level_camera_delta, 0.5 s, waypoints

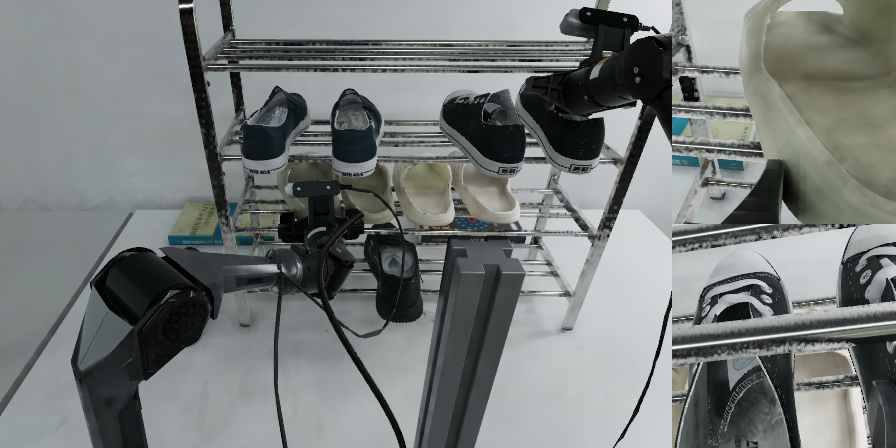R 322 223 659, -2 49 87, 99 13 -5, 3. L -32 443 695, -10 22 97, 99 0 10, 84. Camera 678, 0 56 83, 100 0 0

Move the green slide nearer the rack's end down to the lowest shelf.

R500519519496501502497 L499494499502500500459
